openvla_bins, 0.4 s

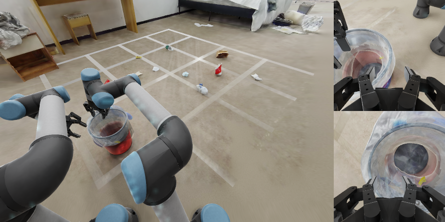R -404 26 827, -23 65 72, 97 23 9, 49. L -467 105 759, 73 51 46, -14 76 -63, 58. Camera 924, -3 -69 -72

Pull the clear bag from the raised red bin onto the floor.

114 159 162 127 126 128 146 133 138 137 128 128 128 173
